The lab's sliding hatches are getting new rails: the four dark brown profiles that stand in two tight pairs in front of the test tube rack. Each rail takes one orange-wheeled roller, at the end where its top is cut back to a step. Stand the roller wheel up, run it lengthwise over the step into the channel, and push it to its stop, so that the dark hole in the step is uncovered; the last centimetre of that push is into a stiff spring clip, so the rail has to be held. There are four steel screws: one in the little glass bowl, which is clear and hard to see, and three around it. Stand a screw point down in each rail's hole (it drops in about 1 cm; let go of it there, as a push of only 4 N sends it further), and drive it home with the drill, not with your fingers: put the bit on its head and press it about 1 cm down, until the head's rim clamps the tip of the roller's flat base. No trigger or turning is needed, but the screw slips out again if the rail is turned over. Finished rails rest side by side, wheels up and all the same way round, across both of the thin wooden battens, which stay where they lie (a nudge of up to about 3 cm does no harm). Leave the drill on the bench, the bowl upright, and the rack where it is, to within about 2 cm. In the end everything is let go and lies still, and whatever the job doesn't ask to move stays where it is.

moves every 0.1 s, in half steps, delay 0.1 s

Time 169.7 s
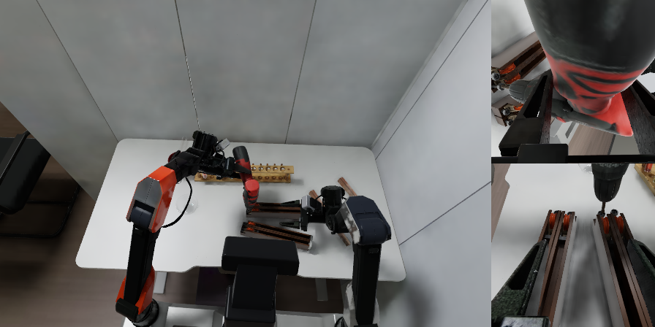C556 R533735351404524514514499599064 L504712376589546501545413479052

L496542499495496509490
L496534499495498509490
L497526500495498506490
L499518502496498505490
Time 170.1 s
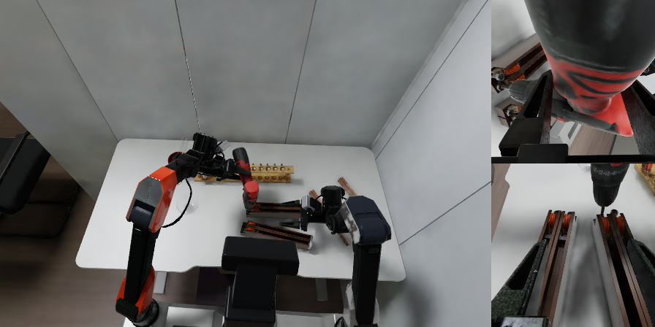C556 R533735351404524514514499599064 L504713376589546501545413479052

L500512500497500503490
L500506500497500500490
L501496498
L501488498
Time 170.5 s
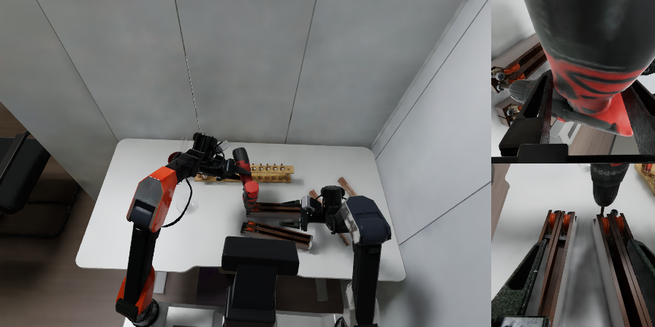C556 R533735351404524514514499599064 L504713376589546501545413479052

L500478500
L502474501
L502472501
L501470498
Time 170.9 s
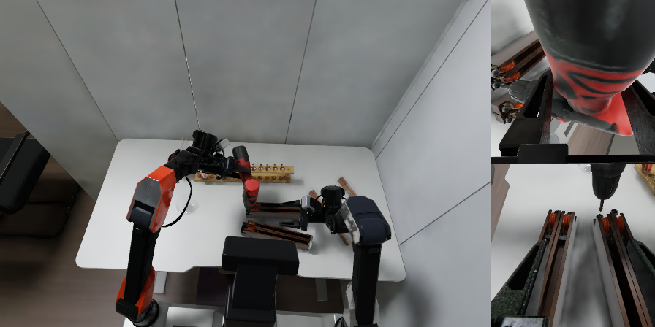C556 R533735351404524514514499599064 L504710376589546501546413480052

L501480508
L501488514
L500496518
L500504518
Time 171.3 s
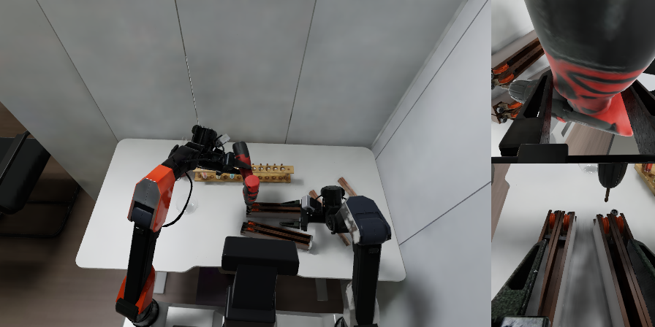C556 R533735351404524514514499599064 L504706378589546501545413479052

L502506517
L502504517
L500502513
L501502508
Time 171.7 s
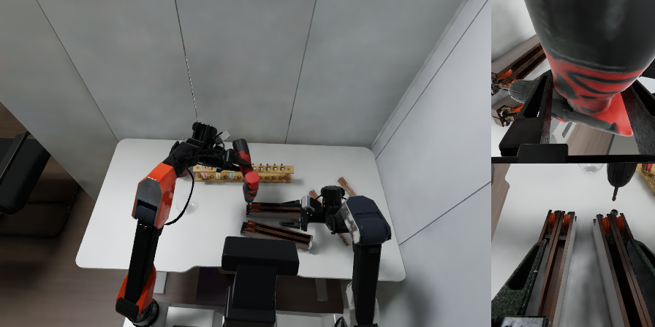C556 R533735351404524514514499599064 L504706381589546501545413480052

L500504503
hold
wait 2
L504506498
L508512499
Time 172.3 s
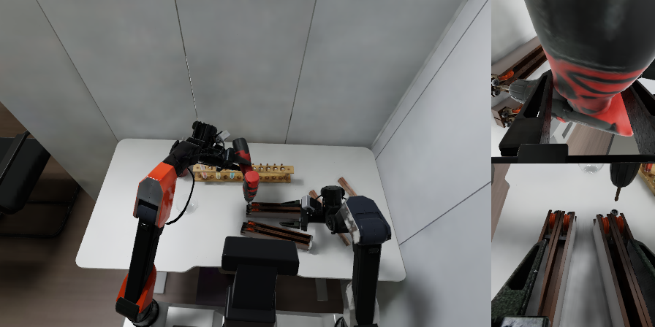C556 R533735351404524514514499599064 L504706382589546501546413480052

L508516499
L506520499
L504518498
L503514497
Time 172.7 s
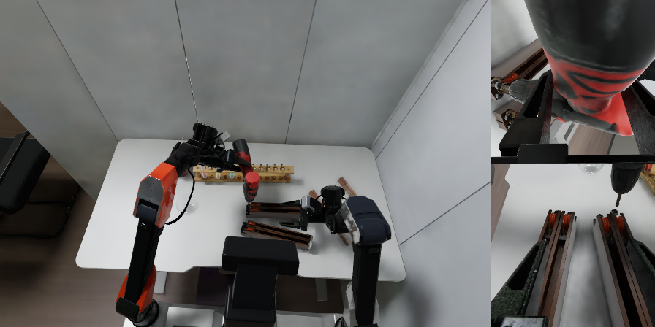C556 R533735351404524514514499599064 L504709382589546501545413480052

L503514497
L504514498
L501514498500498503490
L498518499499496504490
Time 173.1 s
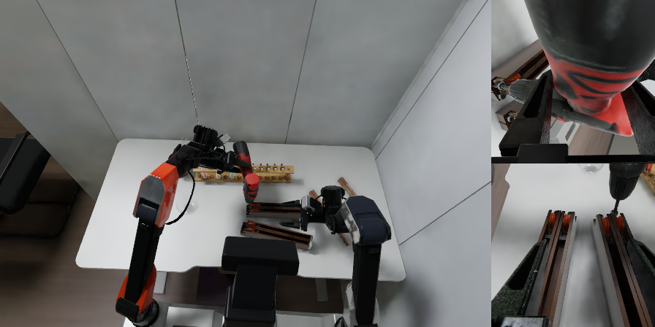C556 R533735351404524514514499599064 L504711382589546501545413480052

L498528499499498507490
L497536500498498509490
L497544500496498507490
L496548502495496509490
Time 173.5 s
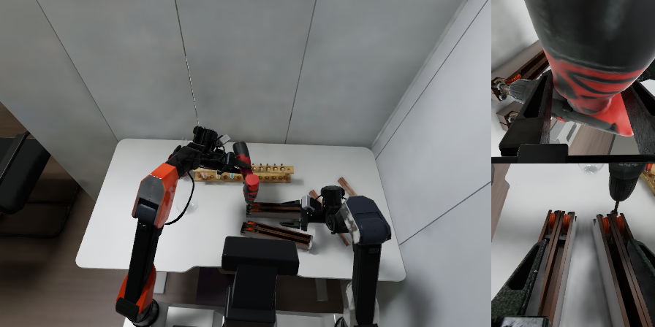C556 R533735351404524514514499599064 L504712382589545502545413479052

L496542502495496509490
L496536502495496509490
L499528502496498507490
L500520500496498505490
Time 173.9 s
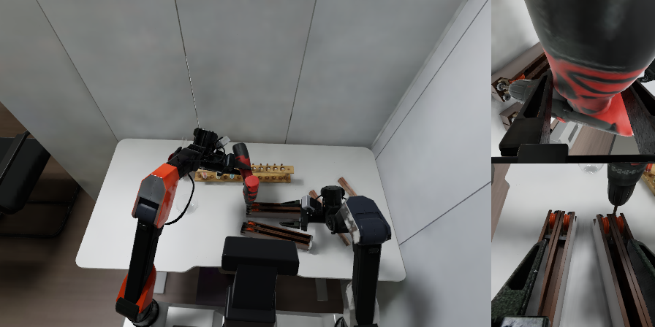C556 R533735351404524514514499599064 L504713382589546502545413480052

L500514500497500503490
L500506500499500502490
L500498500
L501490498
L503480500
L502472501
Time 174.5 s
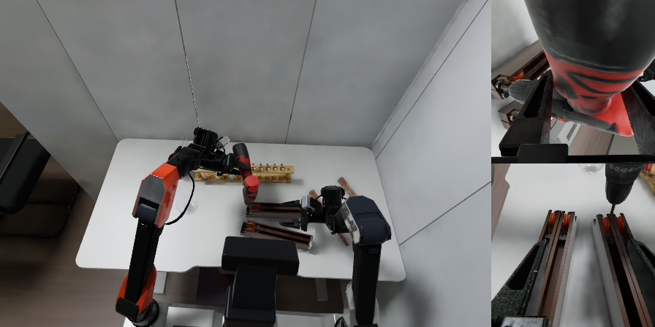C556 R533735351404524514514499599064 L504713381589547501546413481052

L502470501
L502472501
L502482501
L502494501
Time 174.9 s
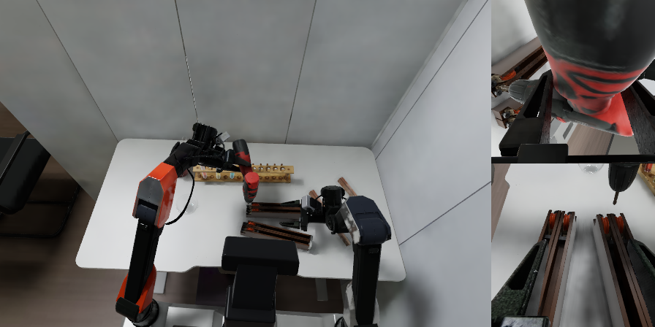C556 R533735351404524514514499599064 L504707382589546501546413480052

hold
hold
hold
R500502497497500495500 L478486489509504510490
R497502495492502488500 L455472479518510523490
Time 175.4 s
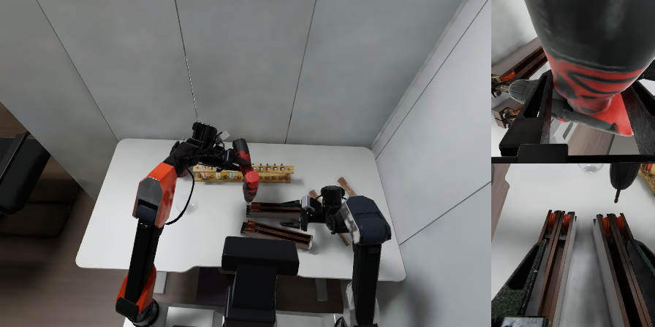C556 R533736350404525514514500599064 L503707381588548501547414479052

R496496499494504492500 L463468482514506517490
R494494498496502492500 L455468486516506516490
R495502493495504488500 L440484476519510524490
R494498495496502492500 L451488480510504519490
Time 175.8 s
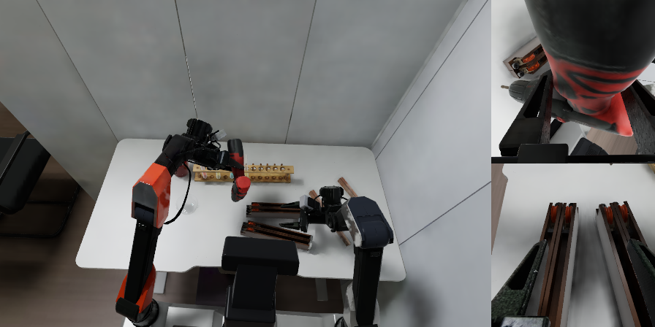C556 R533737350407533515518505598064 L495704377580560501556425465052

R493494496496500492500 L450488482513504519490
R494500495493502486500 L439492473519512524490
R494496498498502490500 L452494476509506518490
R493494496498502490500 L451496478510506519490
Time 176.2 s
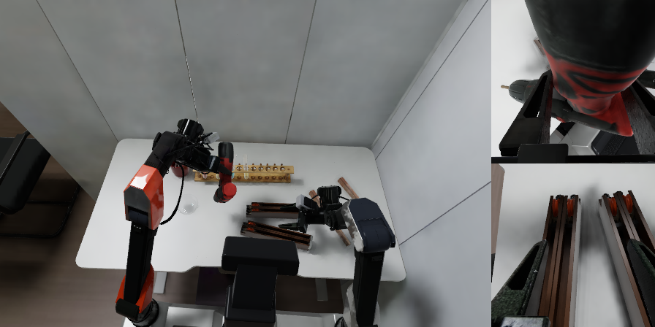C556 R532737349410541515520508598064 L485703373570571503564438454052

R494500495493502486500 L441504471517512527490
R494496495496500492500 L452506473506508521490
R493496496498500490500 L451502472506508521490
R495500493496502486500 L441508471514514527490
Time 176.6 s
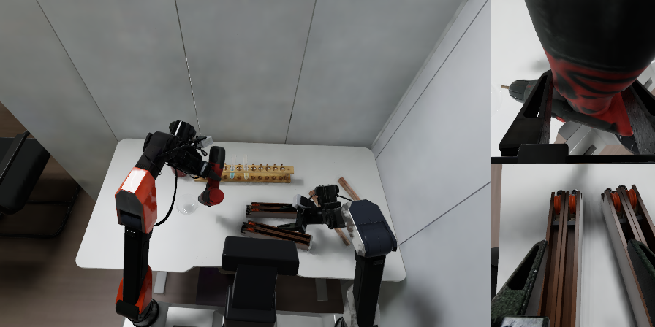C556 R532738348414548515522510597064 L476703368560580504568452444052

R491496492494502485500 L426516464513514534490
R492496494496502483500 L425514461512514533490
R492496494496500483500 L425516461510516535490
R492498494496500483500 L425518461512516536490
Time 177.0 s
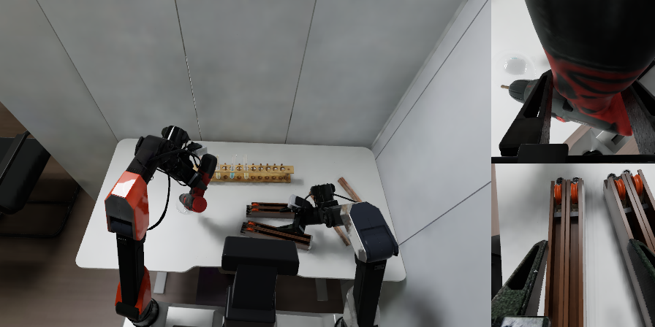C556 R531738346420559514525511596064 L464706363543590507567473431052

R491498495496500483500 L427522463511516537490
R491498492496500483500 L427524463509518536490
R491498492496500483500 L427526463509518536490
R492498494496500483500 L426526464509516539490
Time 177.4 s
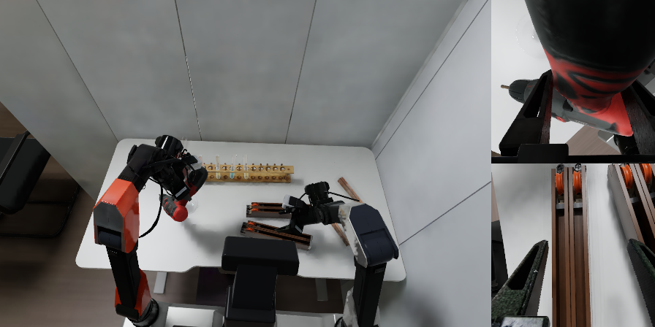C556 R530739345429569512528512595064 L452710357523597511560494421052

R491498495497500482500 L427528463506518539490
R491498495497498482500 L427530463506520539490
R489496494497498485500 L426534464506518539490
R491498495498498483500 L424536463505518541490
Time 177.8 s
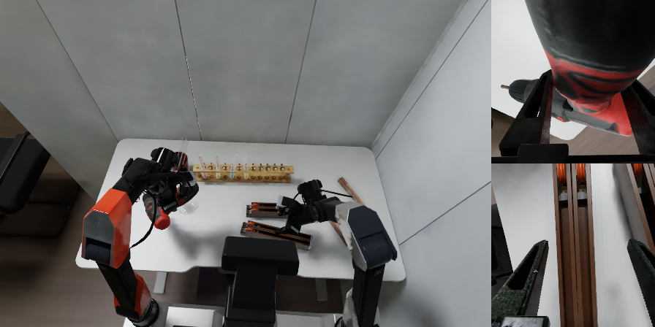C556 R529740343438578510529511595064 L440715352503599516547512413052

R492500494498498483500 L426538464502518541490
R492500494498498483500 L427538466501518543490
R492502494497498482500 L427542466501520543490
R491502495498498483500 L427544466501520543490
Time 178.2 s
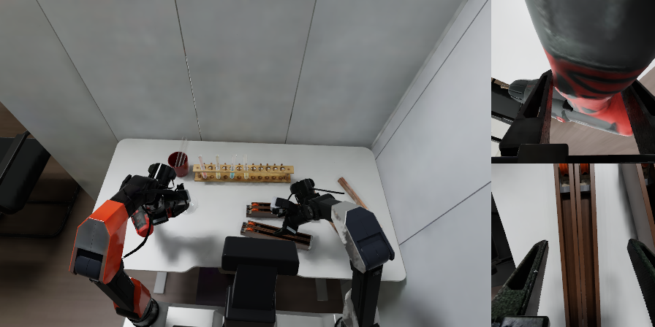C556 R529740342449586508530509595064 L428722346484596521529525408052

R491502495498496483500 L429548467500518544490
R492502494497496482500 L429548467499518546490
R494504495500496482500 L435554469497518544490
R494506495500496482500 L437556469496518546490
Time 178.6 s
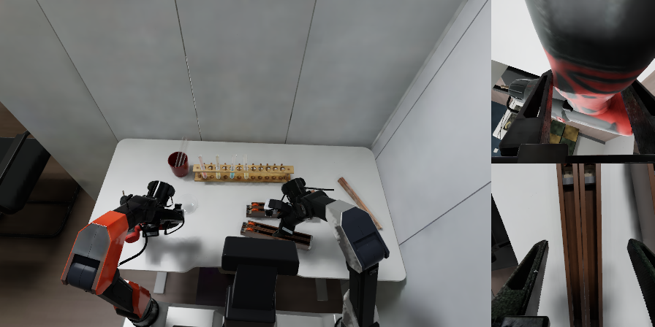C556 R528741341461592506529506595064 L418732342466590527507531405052

R492506494498498483500 L446562474495516543490
R491504495498496483500 L455568476495512537490
R493508496500496487500 L470570480493506528490
R493512499502498491500 L476564482492500519490
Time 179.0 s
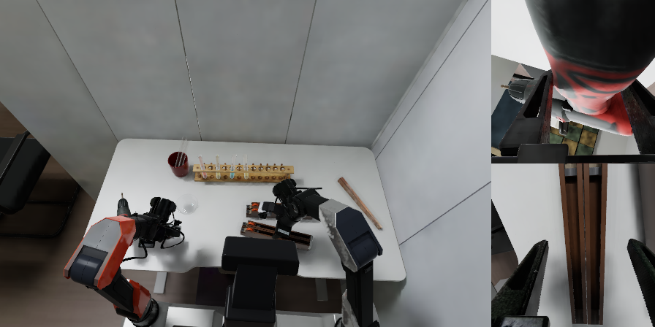C556 R528743340472596505528503596064 L412743339455583533492533406052

R497512497501498493500 L479552488492500516490
R497514497499498492500 L479542488492500516490
R498516499499498492500 L477534486493498515490
R497512497499498494500 L477526484494498516490
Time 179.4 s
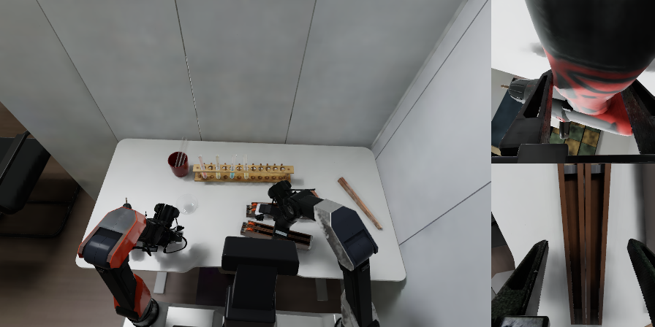C556 R528745340478597505527501596064 L412752339454582533491532406052

R498506499 L479520485494498516490
L477518486494498516490
L477516486494498516490
L477510486494498516490
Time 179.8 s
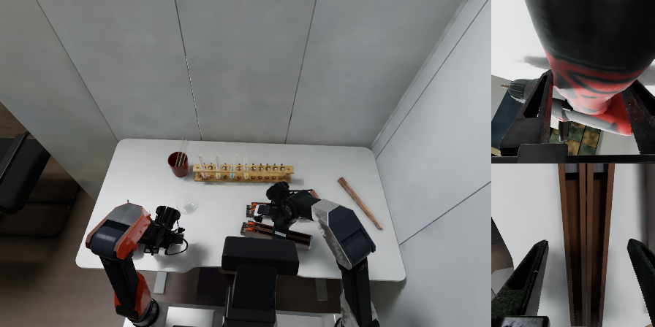C556 R528746340480598505527501596064 L412756339454583533490532406052

L477512484494498516490
L476514482494498516490
L477514481493498515490
L477510481491498514490
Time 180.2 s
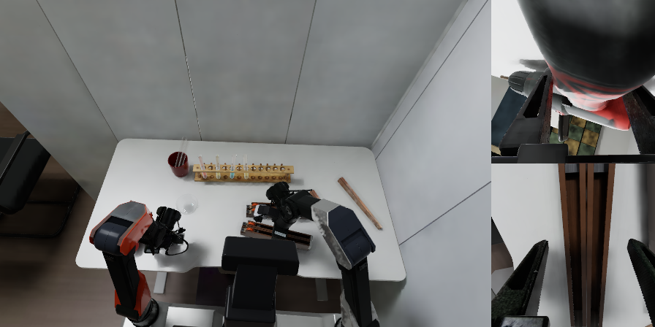C556 R528746340480598505527501596064 L412758340453582534491533406052

L480508481491498514490
L480506481491500514490
L480506481491500514490
L480506481491498514490
L480508481491498514490
